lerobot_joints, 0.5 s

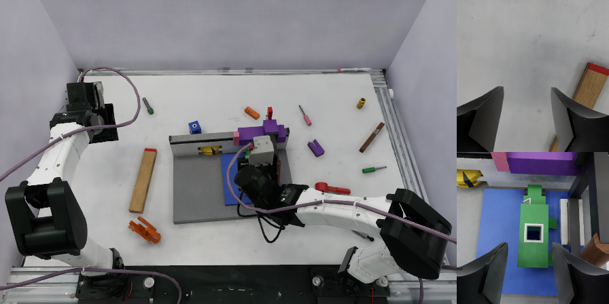R joints 59 83 43 -1 44 30, 275 -61 118, 88 10 -46, 12 -99 0, 49. L joints 6 89 69 -34 -7 -1, 378 373 144, 57 20 -79, 21 -97 -9, 54. Camera -168 9 954, 52 0 -86, -1 -100 0
{"right_j1.pos": 58.8, "right_j2.pos": 82.7, "right_j3.pos": 43.2, "right_j4.pos": -0.9, "right_j5.pos": 43.8, "right_j6.pos": 30.2, "right_grip.pos": 55, "left_j1.pos": 6.3, "left_j2.pos": 89.2, "left_j3.pos": 69.4, "left_j4.pos": -33.5, "left_j5.pos": -7.2, "left_j6.pos": -1.1, "left_grip.pos": 61}

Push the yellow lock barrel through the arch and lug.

{"right_j1.pos": 56.8, "right_j2.pos": 76.1, "right_j3.pos": 54.9, "right_j4.pos": -17.1, "right_j5.pos": 43.0, "right_j6.pos": 37.1, "right_grip.pos": 56, "left_j1.pos": 3.9, "left_j2.pos": 105.3, "left_j3.pos": 79.4, "left_j4.pos": -22.3, "left_j5.pos": -22.5, "left_j6.pos": -14.9, "left_grip.pos": 61}
